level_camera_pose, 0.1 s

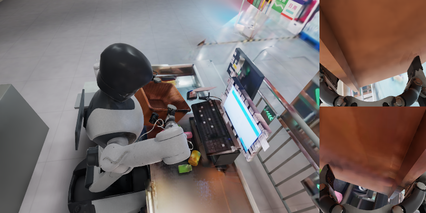R 55 864 714, -11 31 94, 35 -88 33, 121. L -32 871 952, 45 35 -82, -49 87 10, 121. Camera 1138, 0 75 66, 100 0 0
R514716428489531594535412533121 L492718488545535418451587510121

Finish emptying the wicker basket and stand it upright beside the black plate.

R510717434486528595528409530121 L489719490548532418456590509121
